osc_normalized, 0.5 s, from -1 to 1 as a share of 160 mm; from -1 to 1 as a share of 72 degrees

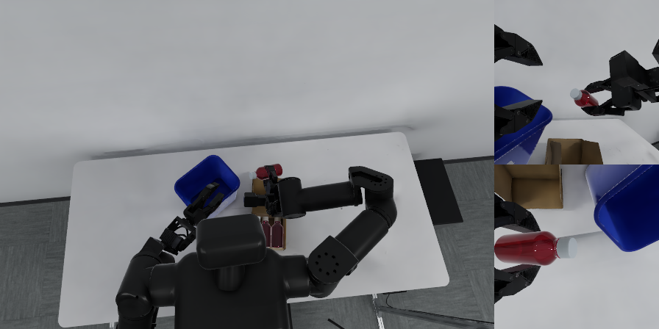R 411 -145 285, 77 12 -62, 63 -12 76, 50. L 334 51 341, 76 -63 -18, -37 -19 -91, 59. Camera -10 -43 1512, 35 -2 -94, -6 -100 0

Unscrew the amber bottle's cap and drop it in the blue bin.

[0.282, 0.019, 0.104, -0.069, -0.182, 0.291, 0.86, 0.219, -0.551, -0.106, 0.134, -0.155, -0.123, -0.01]
